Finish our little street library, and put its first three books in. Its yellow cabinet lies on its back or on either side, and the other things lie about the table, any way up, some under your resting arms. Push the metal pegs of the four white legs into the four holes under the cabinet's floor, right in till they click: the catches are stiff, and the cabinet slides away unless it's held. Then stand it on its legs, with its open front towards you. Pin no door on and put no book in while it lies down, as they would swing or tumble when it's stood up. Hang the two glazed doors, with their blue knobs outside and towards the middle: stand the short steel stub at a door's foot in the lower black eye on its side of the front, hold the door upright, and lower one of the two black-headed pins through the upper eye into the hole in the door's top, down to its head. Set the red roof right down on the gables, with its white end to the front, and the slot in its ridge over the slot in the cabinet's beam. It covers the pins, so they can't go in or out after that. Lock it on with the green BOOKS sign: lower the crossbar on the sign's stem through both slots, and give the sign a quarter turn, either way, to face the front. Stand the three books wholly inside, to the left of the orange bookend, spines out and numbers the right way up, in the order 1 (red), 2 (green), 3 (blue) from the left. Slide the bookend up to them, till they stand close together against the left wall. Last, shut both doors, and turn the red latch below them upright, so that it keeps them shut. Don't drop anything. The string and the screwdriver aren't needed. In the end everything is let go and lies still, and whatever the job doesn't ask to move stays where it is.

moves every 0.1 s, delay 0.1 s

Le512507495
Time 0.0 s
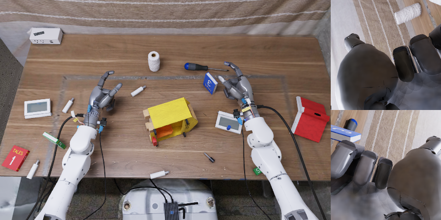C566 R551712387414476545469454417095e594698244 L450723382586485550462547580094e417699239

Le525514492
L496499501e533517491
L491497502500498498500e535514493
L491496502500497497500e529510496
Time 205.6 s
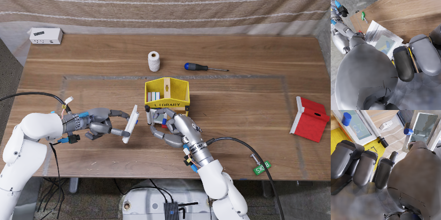C566 R488699329406527522477500403029e579706204 L465701322580548463494567574074e390677229

L507496497499500498490
L506497497
L506497498499499498490
L508496497
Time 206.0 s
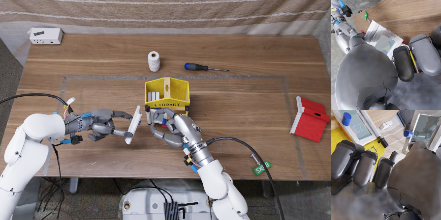C566 R488699329406527522477500403029e579706204 L468700321581545463496568573074e390677229

L505497498
L502498499
hold
hold
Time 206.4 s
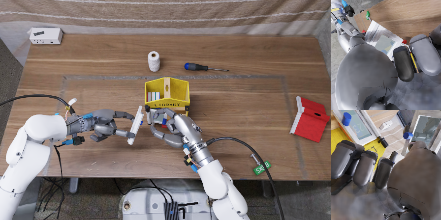C566 R488699329406527522477500403029e578706205 L469699320581545463496568573074e390678229

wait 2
R491504501
R483507502500500501500
R480509502
R486507501499500502500
R488504501
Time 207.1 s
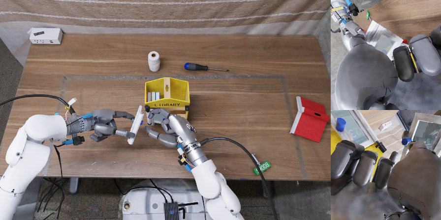C566 R482701330406525523476499403029e575707206 L469699320582545463496568573074e390677229

R489504500
R489504500
R491504501
R492504501
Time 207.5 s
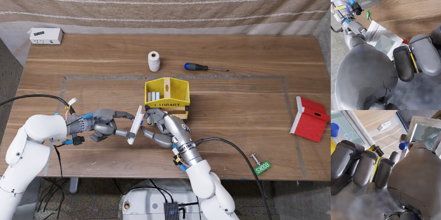C566 R479702330406525523476499403029e573707207 L469699320582545463496568573074e390677229

R492503501
R492504502
R494503501
R497502500
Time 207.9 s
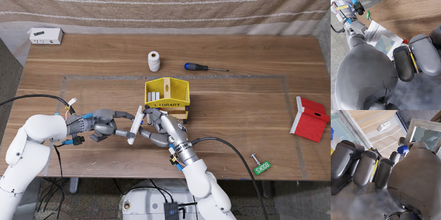C566 R476702331406525523476499403029e572708208 L469699320582545463496568573074e390677229

R498502500
R499502500
hold
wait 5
R500500500500500500469
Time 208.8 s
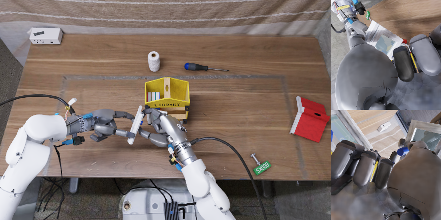C566 R476703331406525523476499403029e571708209 L469699320582545463496568573074e390677229

R500500500500500500469
R500500500500500500491
R500500500500500500491
R500500500500500500491
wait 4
L500500500500500499523
